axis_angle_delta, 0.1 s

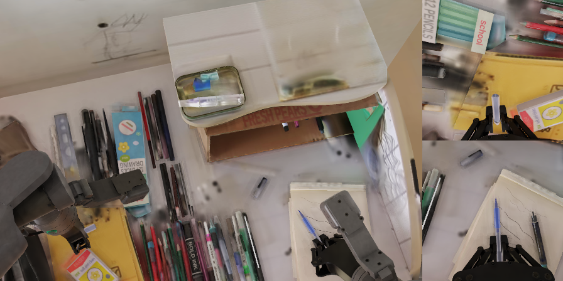R 271 -117 18, 52 24 -82, 43 -90 1, 7. L 320 286 26, 0 1 -100, -92 -38 0, 10. Camera 150 80 905, 34 -3 -94, -8 -100 0

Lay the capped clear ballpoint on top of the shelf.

right position: 0.1 0.1 2.3; rotation: 0.42 0.25 0.87 3.0; gripper: 0.0
left position: 0.2 -1.2 2.1; rotation: 0.05 -0.61 -0.79 2.7; gripper: 0.0
